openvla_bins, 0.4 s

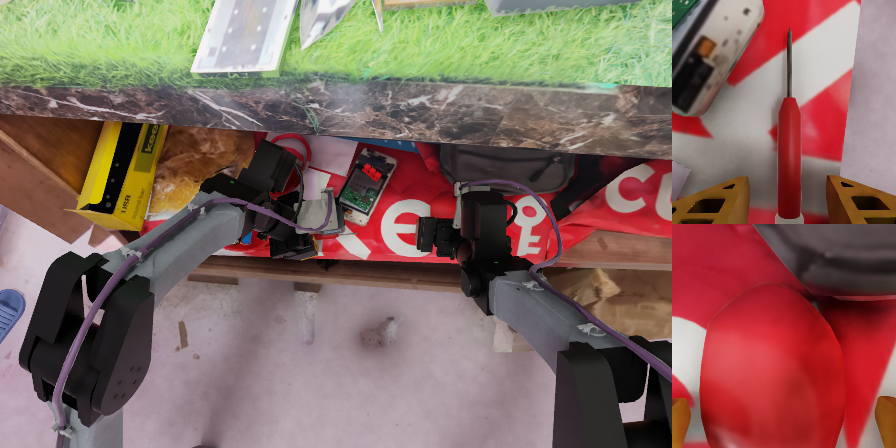R 217 4 801, 3 -31 95, 100 3 -2, 92. L -44 21 793, 49 26 83, 11 93 -35, 35. Camera 760, 0 -37 -93

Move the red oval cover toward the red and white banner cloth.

128 128 136 131 128 130 254 128 122 110 128 128 128 98
